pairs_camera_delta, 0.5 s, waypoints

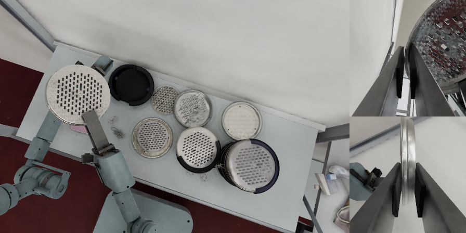R -203 3 577, -35 -93 -15, 51 -6 -86, 14. L -192 -106 604, 45 2 -89, -56 79 -26, 7. Camera 914, 0 -19 -98

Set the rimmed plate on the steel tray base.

R: position x=-1 y=+0 z=-6 rotation rx=+0.4 ry=+1.4 rz=+0.0 grip=-14 | L: position x=+1 y=+1 z=-4 rotation rx=+1.3 ry=+1.2 rz=+0.3 grip=+18
